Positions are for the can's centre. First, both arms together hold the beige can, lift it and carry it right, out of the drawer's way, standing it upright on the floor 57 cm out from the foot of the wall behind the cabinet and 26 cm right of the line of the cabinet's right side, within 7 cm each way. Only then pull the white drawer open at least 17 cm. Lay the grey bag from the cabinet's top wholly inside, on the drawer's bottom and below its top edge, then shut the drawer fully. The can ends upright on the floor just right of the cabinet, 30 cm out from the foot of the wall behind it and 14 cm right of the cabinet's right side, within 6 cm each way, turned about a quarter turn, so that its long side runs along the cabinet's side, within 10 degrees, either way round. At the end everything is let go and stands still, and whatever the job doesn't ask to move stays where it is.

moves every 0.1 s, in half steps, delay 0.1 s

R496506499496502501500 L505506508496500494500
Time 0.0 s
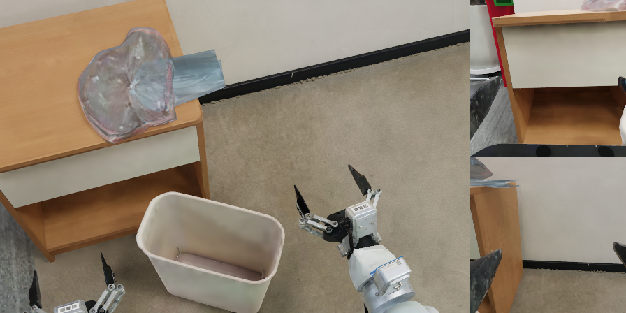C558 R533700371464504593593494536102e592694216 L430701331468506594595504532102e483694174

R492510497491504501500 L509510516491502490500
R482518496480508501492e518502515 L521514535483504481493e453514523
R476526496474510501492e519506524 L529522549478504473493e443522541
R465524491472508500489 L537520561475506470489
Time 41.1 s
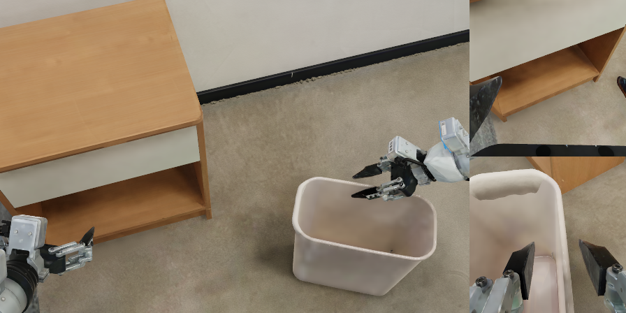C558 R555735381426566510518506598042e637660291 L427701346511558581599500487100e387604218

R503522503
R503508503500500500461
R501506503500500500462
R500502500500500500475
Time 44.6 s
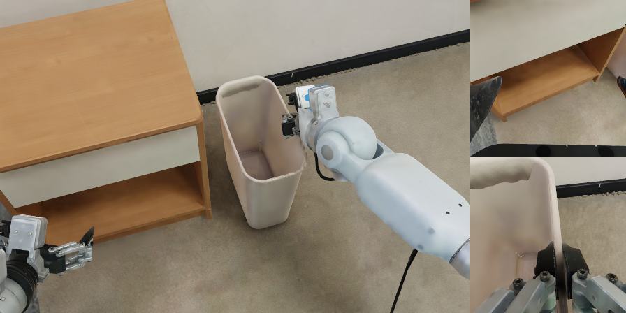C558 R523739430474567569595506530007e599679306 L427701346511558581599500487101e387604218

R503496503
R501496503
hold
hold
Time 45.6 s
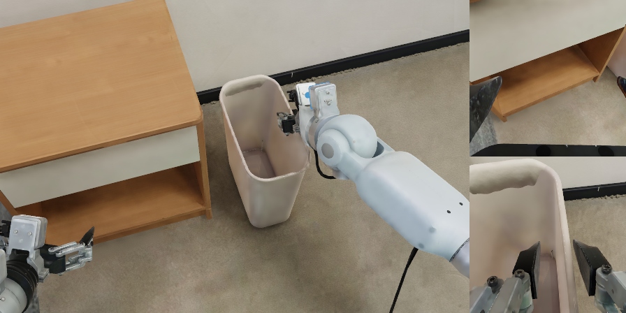C558 R523737430473566570595507530039e600678307 L427701346511558581599500487101e387604218

R511426487499500496512
R517404476503498499525
R531404462502498501521e569466491
R548420456500500500532e581456489
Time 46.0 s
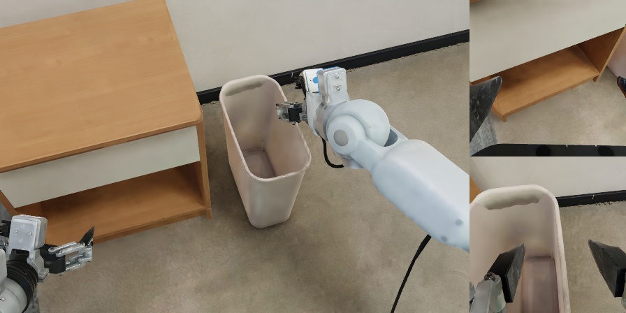C558 R527722427474567570595507529068e607673307 L427701346511558581599500487101e387604218

R546430455501498498522
R528452463501496498520
R520474475501498498510
R509496486498500499505e524472504
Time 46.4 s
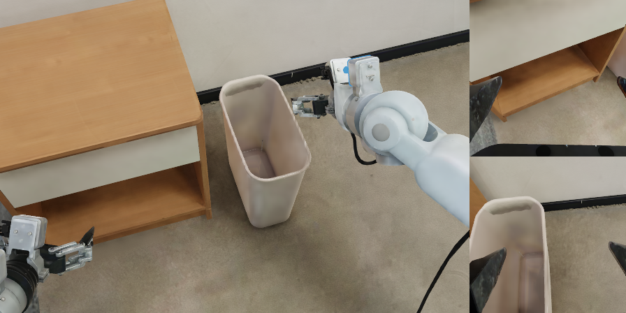C558 R535708420474566570595506530097e620666305 L427701346511558581599500487101e387604218

R505506493e516476508
R504506499
R503506499
R503506499
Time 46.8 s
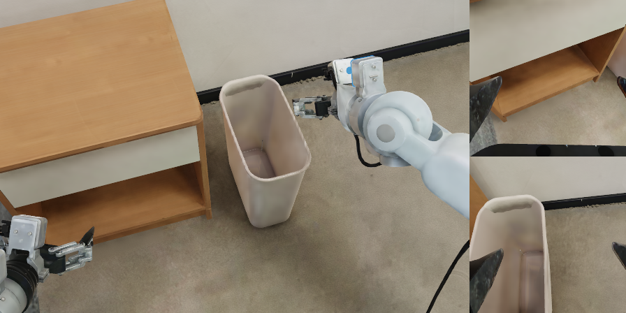C558 R535708419474566570595506530100e622663305 L427701346511558581599500487101e387604218

R503506499
R503504499
R503504499
hold
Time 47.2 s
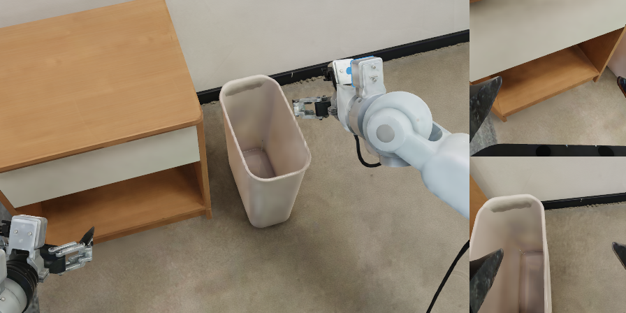C558 R535708419474567570595506530100e622663305 L427701346511558581599500487101e387604218

hold
hold
hold
hold
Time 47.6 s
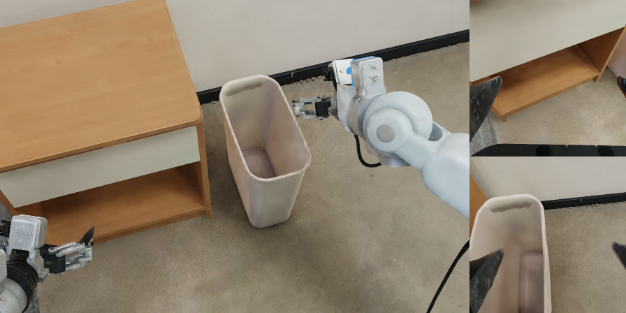C558 R535708419474567570595506530100e622663305 L427701346511558581599500487101e387604218

hold
hold
hold
hold
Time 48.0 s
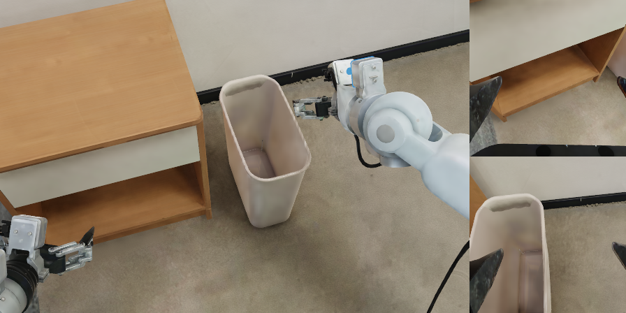C558 R535708419474567570595506530100e622663305 L427701346511558581599500487101e387604218

done
